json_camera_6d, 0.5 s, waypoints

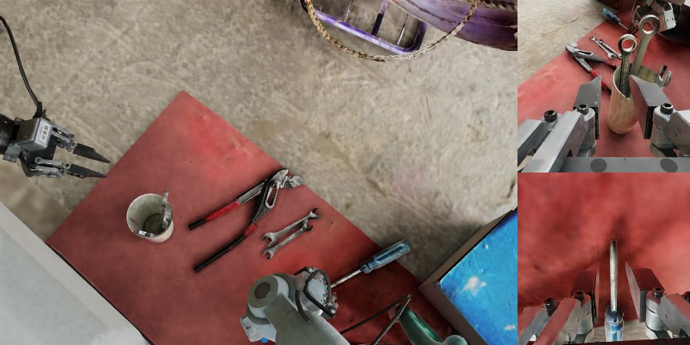R 127 208 1333, 33 4 94, -47 -86 20, 25. L -251 -8 1180, 87 30 39, -15 92 -36, 24. Camera 1362, 0 -23 -97
{"right": {"position": [0.127, 0.208, 1.333], "rotation": [-0.820, 0.508, 0.264, -0.468, -0.860, 0.203], "gripper": 0.025}, "left": {"position": [-0.251, -0.008, 1.180], "rotation": [0.463, -0.258, -0.848, -0.154, 0.919, -0.364], "gripper": 0.024}}

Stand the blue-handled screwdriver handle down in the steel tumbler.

{"right": {"position": [0.125, 0.206, 1.335], "rotation": [-0.821, 0.508, 0.262, -0.468, -0.860, 0.202], "gripper": 0.024}, "left": {"position": [-0.252, -0.008, 1.177], "rotation": [0.467, -0.258, -0.846, -0.154, 0.918, -0.365], "gripper": 0.023}}
